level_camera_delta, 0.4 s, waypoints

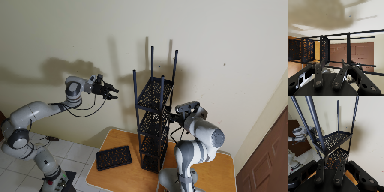R 157 746 714, -35 43 83, 93 4 37, 49. L -192 835 973, 96 24 -13, 23 -97 -10, 64. Camera 1545, 0 66 75, 100 1 0

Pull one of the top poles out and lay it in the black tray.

R457431483516491502501 L616437478487505474499
